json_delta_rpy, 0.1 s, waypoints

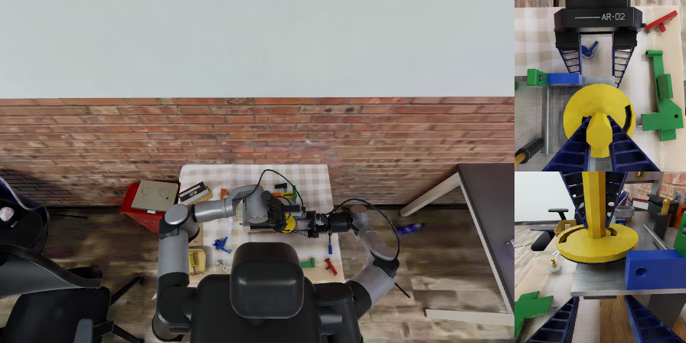R 333 -169 131, -1 98 -18, 100 1 -1, 51. L 330 -130 203, 1 -50 -87, -100 -1 0, 18. Camera 25 -4 1296, 45 0 -89, -1 -100 0

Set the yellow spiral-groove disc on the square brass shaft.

{"right": {"position": {"x": 0.2, "y": 0.3, "z": 0.2}, "rotation": {"roll": 0.0, "pitch": -0.8, "yaw": 0.0}}, "left": {"position": {"x": 0.1, "y": 0.0, "z": 0.0}, "grip": 0.05}}
